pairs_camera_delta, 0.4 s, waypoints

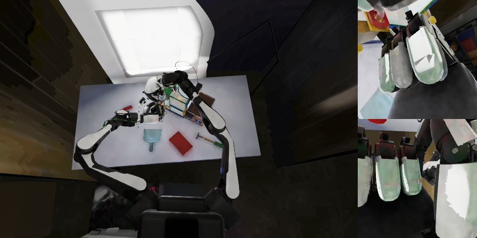R -125 -99 1065, -18 92 34, 92 28 -26, 0, tips 45 89 68, 48 63 73, 24 79 11, 36 79 -5, 51 78 -21. L -125 -83 1117, 30 -51 81, 93 35 -12, 41, tips 20 -109 69, 21 -40 72, 16 -78 7, 32 -76 -5, 50 -74 -17. Camera 1191, 1 -35 -94

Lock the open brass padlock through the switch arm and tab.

R: position x=+7 y=-11 z=-16 rotation rx=+0.2 ry=+0.8 rz=-0.5 thumb thumb_x=+0 thumb_y=+1 thumb_z=+0 index index_x=+0 index_y=-1 index_z=+0 | L: position x=+0 y=+2 z=+5 rotation rx=+0.0 ry=-0.2 rz=-0.3 grip=-41 thumb thumb_x=+0 thumb_y=+0 thumb_z=+0 index index_x=+0 index_y=+0 index_z=+0
